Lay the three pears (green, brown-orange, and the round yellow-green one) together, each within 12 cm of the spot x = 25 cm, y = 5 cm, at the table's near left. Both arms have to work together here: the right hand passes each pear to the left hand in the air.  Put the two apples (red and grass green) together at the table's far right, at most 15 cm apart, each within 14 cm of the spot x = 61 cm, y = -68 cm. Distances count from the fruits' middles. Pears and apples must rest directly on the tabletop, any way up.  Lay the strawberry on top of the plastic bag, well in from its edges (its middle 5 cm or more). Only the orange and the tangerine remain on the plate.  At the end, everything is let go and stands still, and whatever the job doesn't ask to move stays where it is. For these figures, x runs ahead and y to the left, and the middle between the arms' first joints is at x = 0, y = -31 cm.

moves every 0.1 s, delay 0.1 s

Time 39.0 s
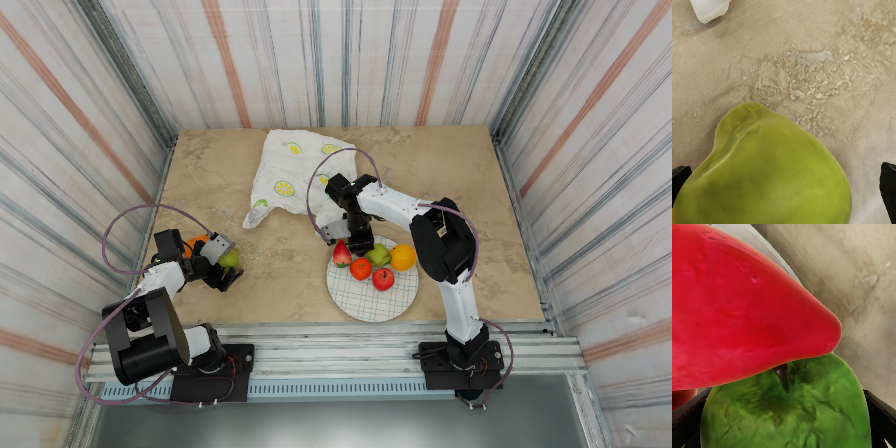C560 R511734368501600500481500598072 L423733355542578546576497435094

R500499500500500500481 L498481497
R500499500500500500487 L495459495
R500499500500500500488 L493438496
R500490500500500500489 L490426493
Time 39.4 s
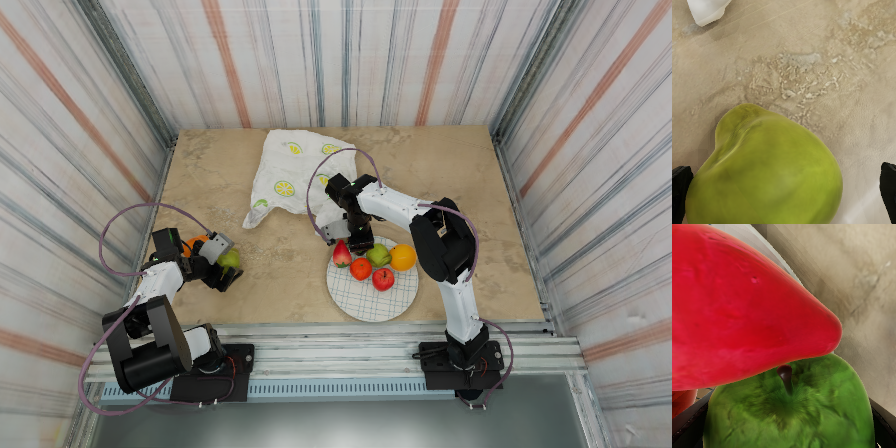C560 R511734368501600500481500598065 L423728354542578546577496436094

R500482500500500500489 L492428485
R500462500 L497446478496502498500
R500442501 L501459477495503497500
R505429505 L505477480496504497500
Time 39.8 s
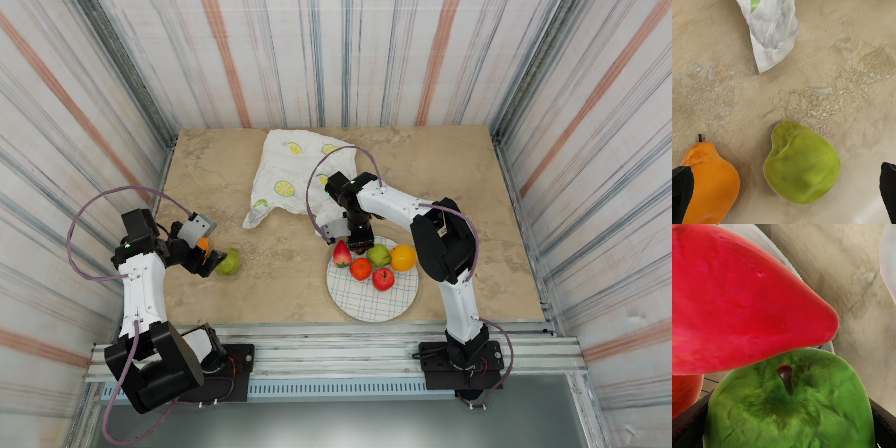C560 R511731368501600500481500598064 L418707354539577550578501438094

R513426506 L505485486498504498500
R521439504 L505490491500503499500
R526454503497499498490 L503489495501503500500
R525474499496499497490 L501488498503502500500
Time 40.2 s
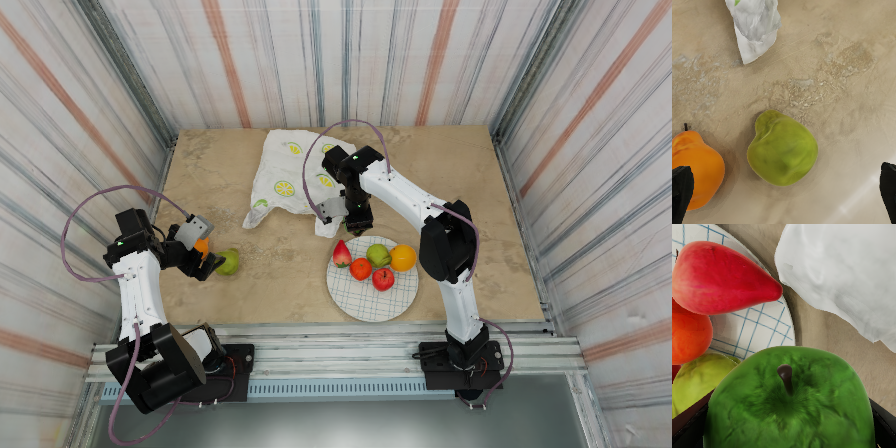C560 R509712373498600503482496598064 L419705351542579545577495437094

R518484497496498497490 L501488499503502500500
R511489496498498498490 L500489500503502501500
R507490498 L501492500
R506491499 L501496500
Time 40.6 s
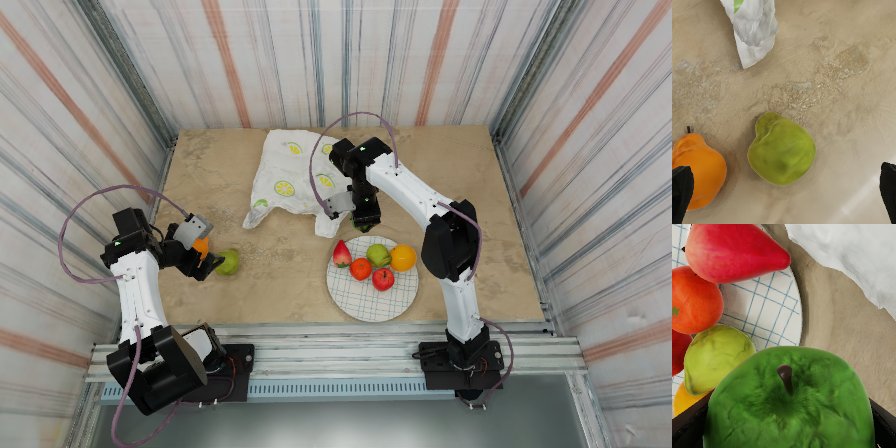C560 R513709373500600500482500598064 L419703350542578546576497436094

R505491500
R504491500
R503493501
R503496501
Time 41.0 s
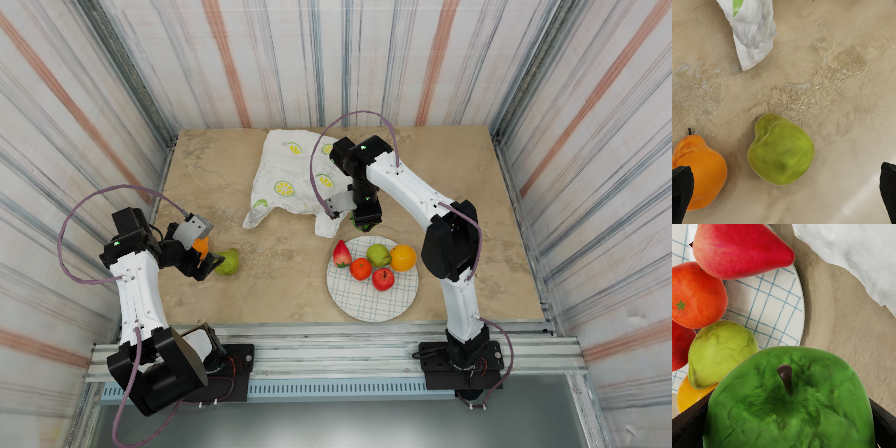C560 R514707372501600500481500598064 L419702350542578546576497435094

R502497501
R500497501
R500498500
hold
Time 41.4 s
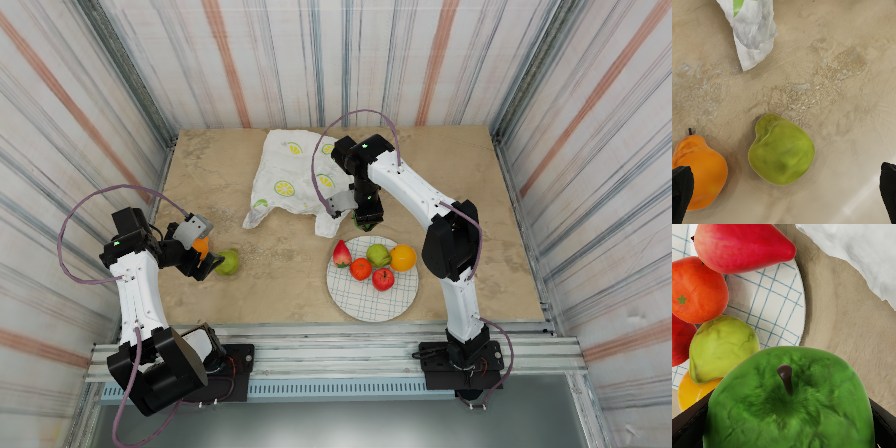C560 R515707372501600499481501598064 L419702350542578546576497435094

hold
R506499505501505501490
R514500511502509502490
R528501521504519503490
R539502529506528505490
R544502536508534506490
R545503540510537507490
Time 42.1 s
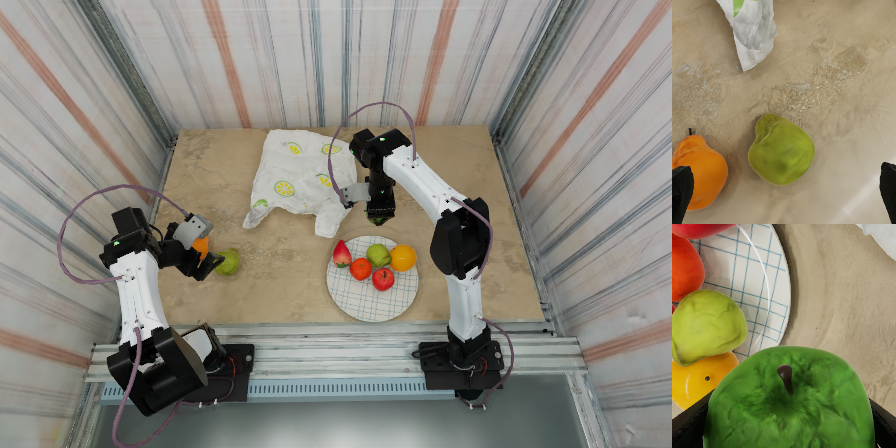C560 R525707379500600501499499600064 L419702350542578546576497435094

R543504542510537507490
R542505542510538507490
R542505543511538508490
R542506543511538508490
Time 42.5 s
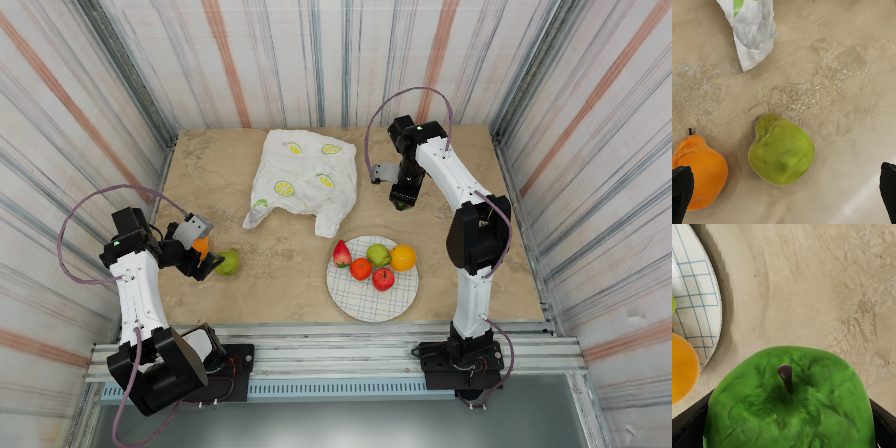C560 R543707391498600510537492593064 L419702350542578546576497435094

R543507544510538508490
R542508545510538509490
R542509548511538510490
R541512553511539510490
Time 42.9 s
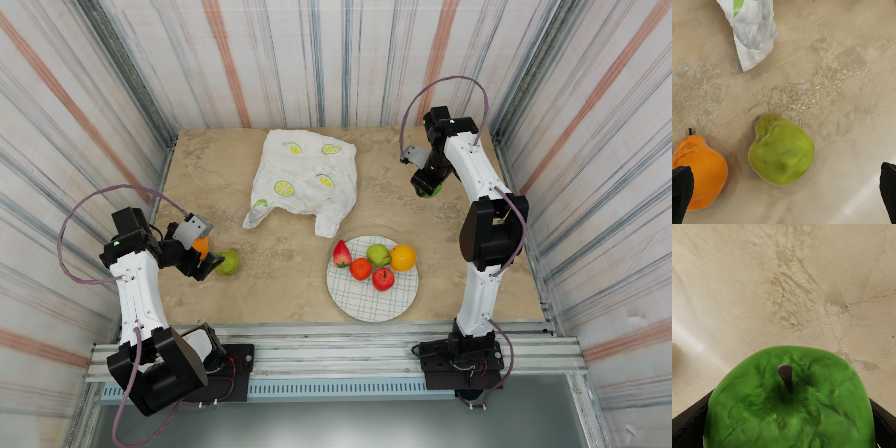C560 R560707402499598518569487571064 L419702350542578546576497435094

R542514555511539510490
R542515555511538511490
R543514554512538511490
R545513554512538511490
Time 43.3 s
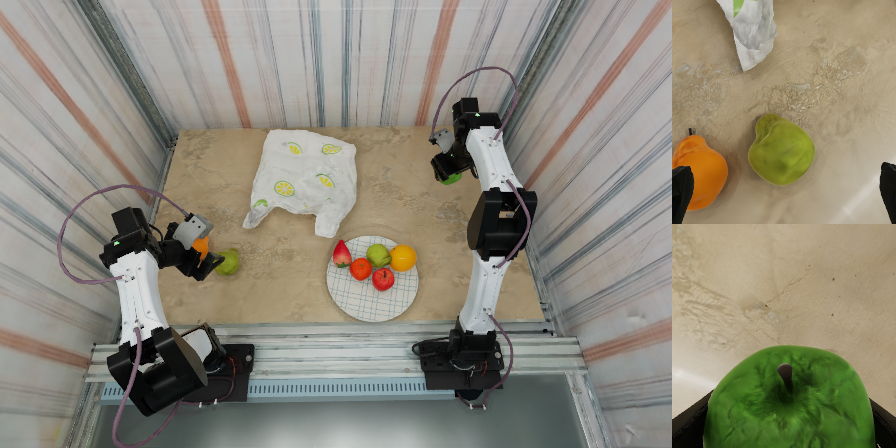C560 R577708415502596527591487538064 L419702350542578546576497435094

R546516556513539511490
R547520556513539511490
R538539549509533510490
R529555544506526508490
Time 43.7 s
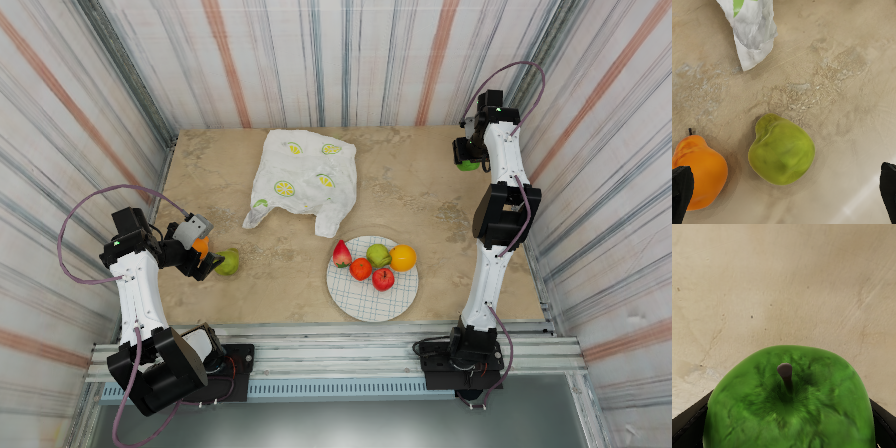C560 R594710428507593535600492501064 L419702350542578546576497435094

R515560532503517506490
R506557526502510504490
R502545520504506502490
R501540516504504501490
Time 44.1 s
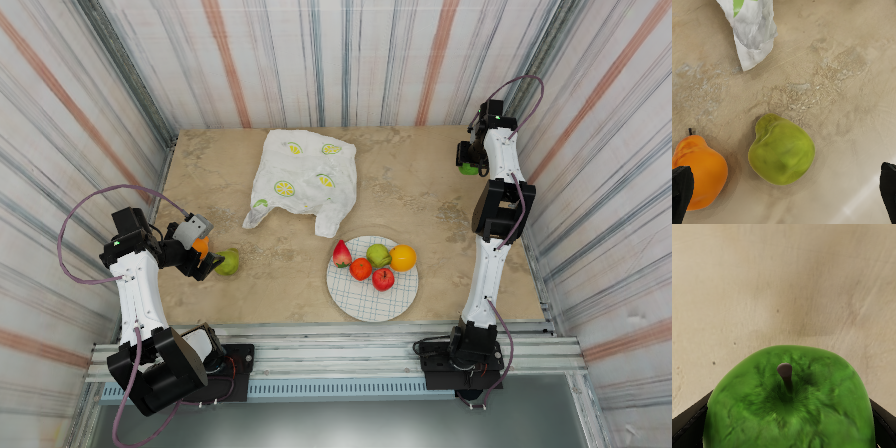C560 R600724434508594533599497485064 L419702350542578546576497435094

R500535513503503501490
R500524514504502501490
R500519514504502501490
R499520511503502501490
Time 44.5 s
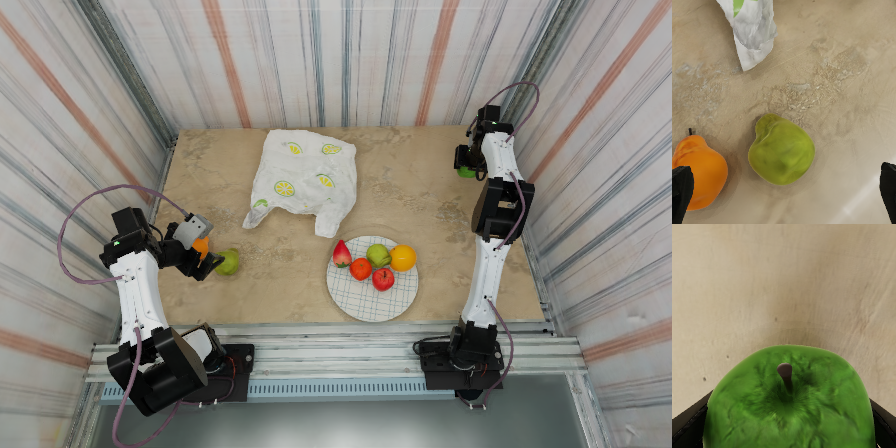C560 R600728435508594534599497484064 L419702350542578546576497435094

R499521509502502501490
R499521509502502501490
R499518508501502501528
R499514506501501501528
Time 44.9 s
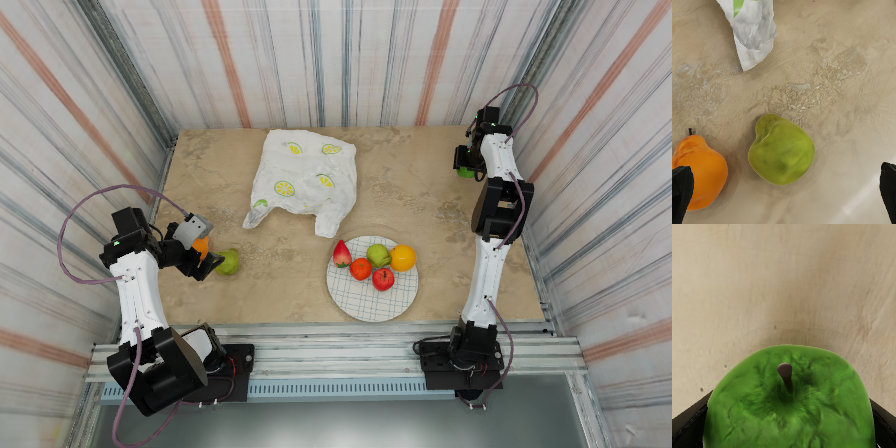C560 R600731436509593535598498482069 L419702350542578546576497435094

R499508504501500500518
R499501502
R499498502
R498498500
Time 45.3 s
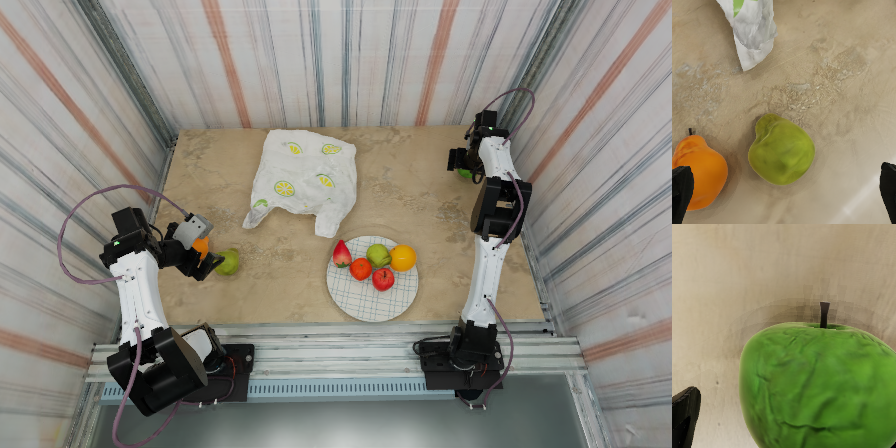C560 R601734438509593536598498481091 L419702350542578546576497435094

R498488496
R498477493
R497455486
R495433479
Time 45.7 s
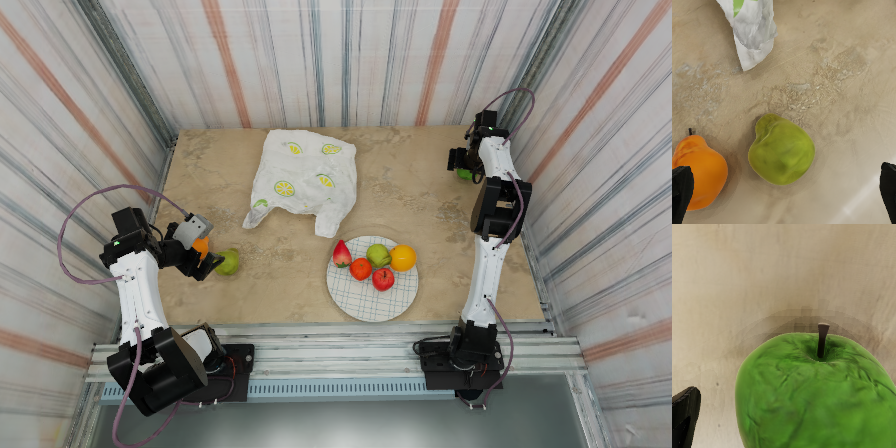C560 R600734437509593535598498481091 L419702350542578546576497435094

R485419465501498501500
R476409455503497501500
R464426441502495501500
R453453434500493502500
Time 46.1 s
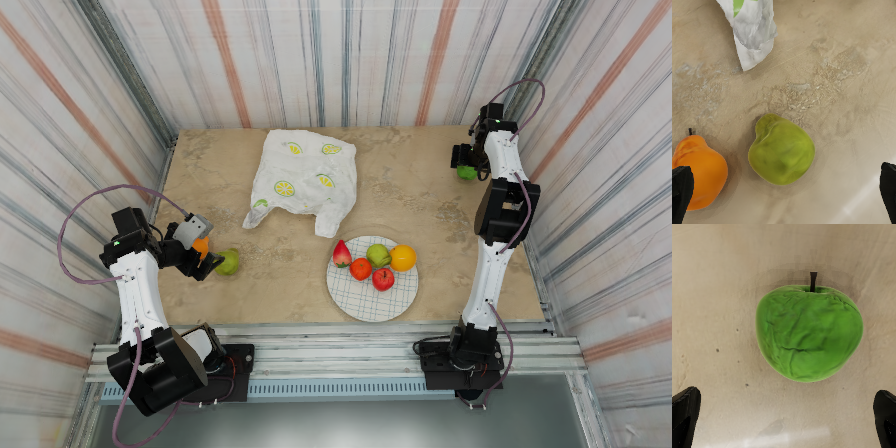C560 R598719428508594534598498482091 L419702350542578546576497435094

R447479432497491503500
R448489438498492503500
R451487444501492502500
R453482445503493502500
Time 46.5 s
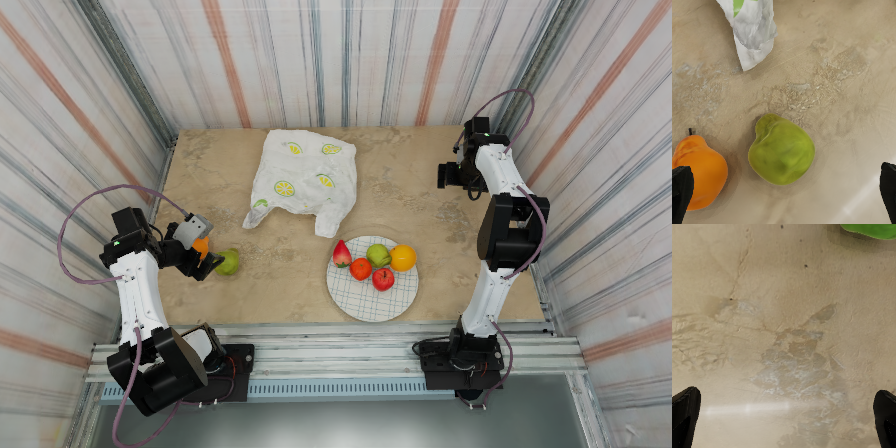C560 R581716404503597526600499491091 L419702350542578546576497435094

R453479445505493502477
R454480444504494501477
R455484442503494501488
R456487441502494500500
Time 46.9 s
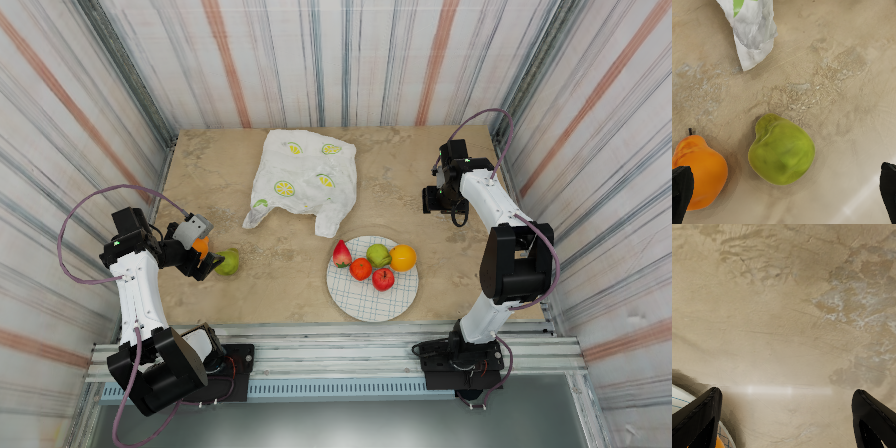C560 R564714385499597525600501501069 L419702350542578546576497435094

R458490439501495500500
R460491439501496499500
R462492437500497498500
R464494434500498497500
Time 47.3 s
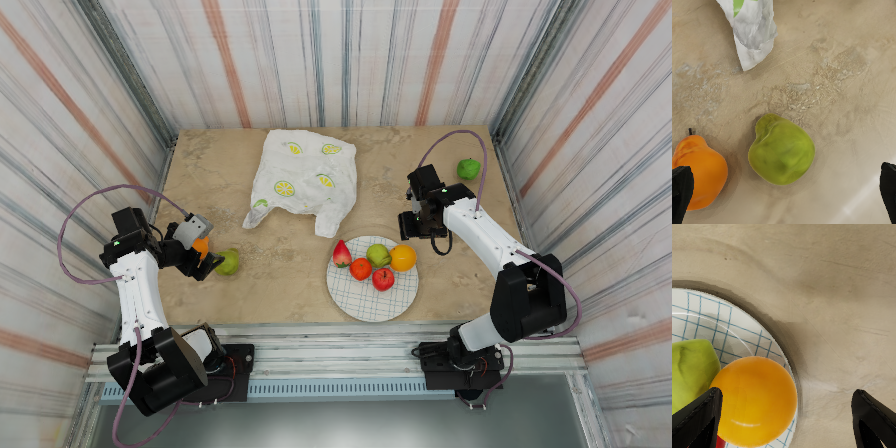C560 R547713366495596526599502513068 L419702350542578546576497435094

R468495434499499496500
R472496435499500496500
R483496449499502496500
R492496460500504496500
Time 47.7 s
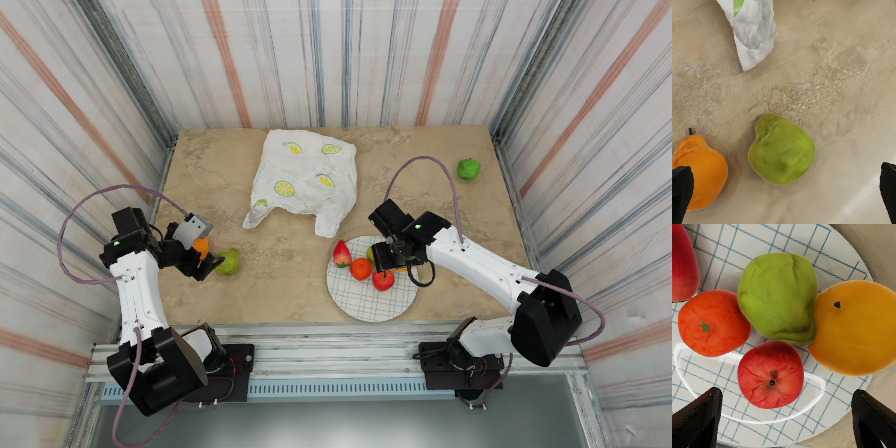C560 R529713346492597525597502523068 L419702350542578546576497435094

R504496478500506496500
R511495488501506496500
R515495494501505496500
R515495495501503496500
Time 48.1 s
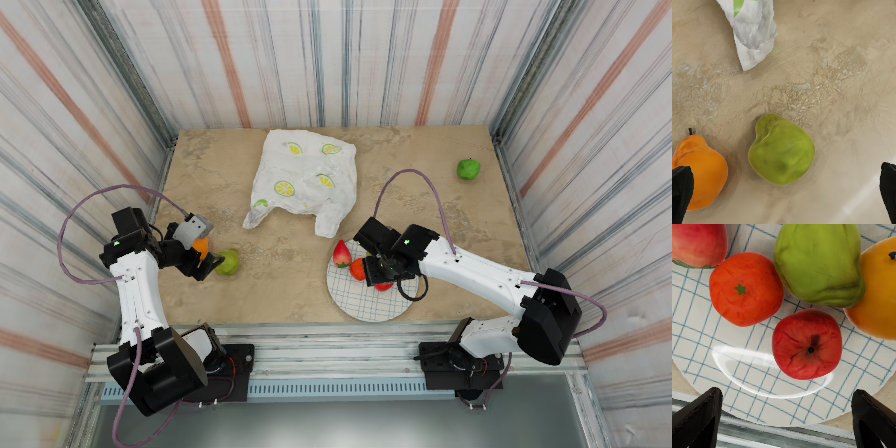C560 R526714340493597524598502520068 L419702350542578546576497435094

R514495495501501496500
R514495494501501496500
R512495495501500497500
R508497496
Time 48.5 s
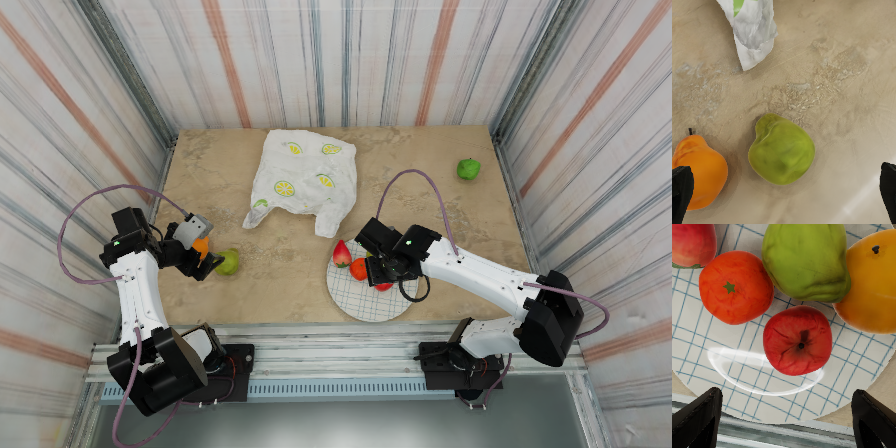C560 R528713339495597525598500518068 L419702350542578546576497435094

R504499498
hold
hold
hold
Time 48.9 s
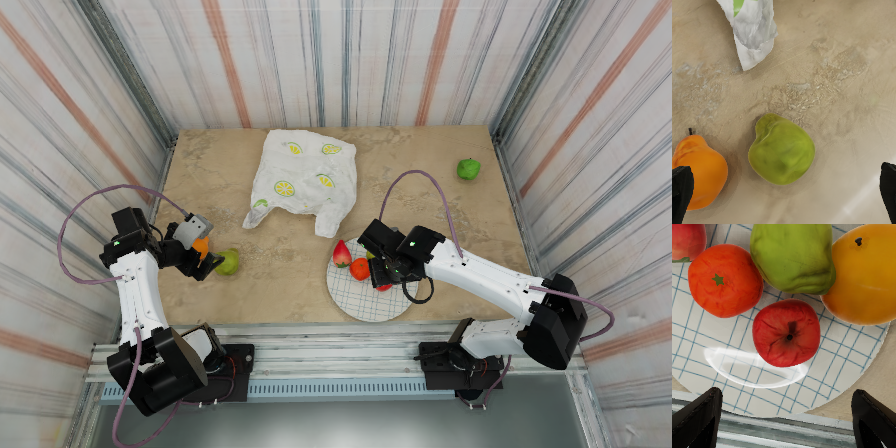C560 R529712339497597526598498518068 L419702350542578546576497435094

hold
R498510502
R498520503
R496529505
R491530510
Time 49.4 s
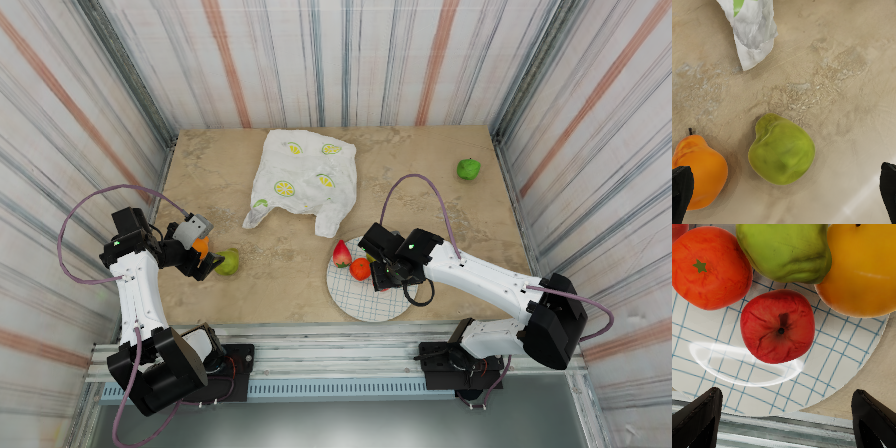C560 R531716337500597523598496518068 L419702350542578546576497435094

R488528515502500503500
R487527516503500504500
R487525517503499504500
R489525518503500504500
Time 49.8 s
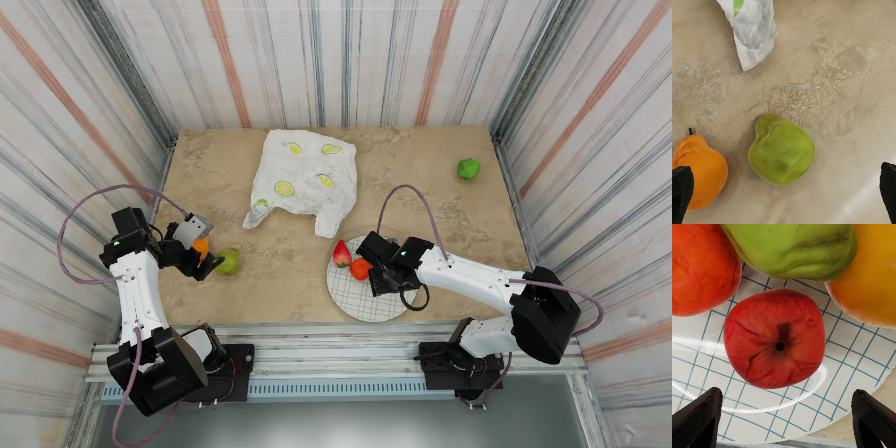C560 R531726337501597523598495519068 L419702350542578546576497435094

R489524518503500504500
R490523517503499504500
R490515514502499504500
R491508513502499504500
